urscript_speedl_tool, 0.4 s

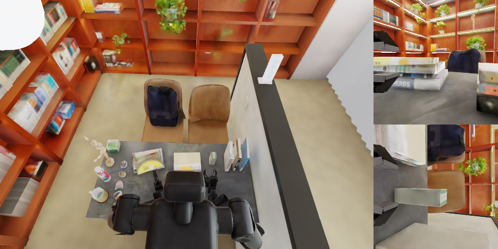R 182 1342 511, 2 27 96, 100 0 -3, 56. L -225 1339 486, -34 5 94, 2 100 -5, 37. Camera 1406, 1 82 57, 100 -1 0

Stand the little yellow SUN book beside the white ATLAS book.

speedl(in_tool([0.000, 0.000, 0.000, 0.00, 0.00, 0.00]), a=5) # right
rq_move(119) # right
speedl(in_tool([0.002, -0.006, 0.091, -0.02, 0.01, -0.02]), a=5) # left
rq_move(169) # left
